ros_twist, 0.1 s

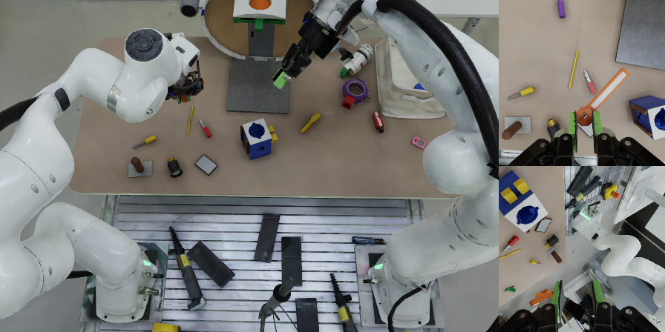R 386 -36 305, -53 58 -62, -79 -9 60, 34. L 383 216 237, 32 -3 -95, 13 -99 8, 20. Camera -245 18 1165, 42 2 -91, 2 -100 -1

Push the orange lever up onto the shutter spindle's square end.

right_twist: {linear: {x: 0.010, y: -0.032, z: -0.043}, angular: {x: -0.18, y: 0.68, z: -0.31}}
right_gripper: {position: 0.035}
left_twist: {linear: {x: 0.000, y: 0.000, z: 0.000}, angular: {x: 0.00, y: 0.00, z: 0.00}}
left_gripper: {position: 0.000}
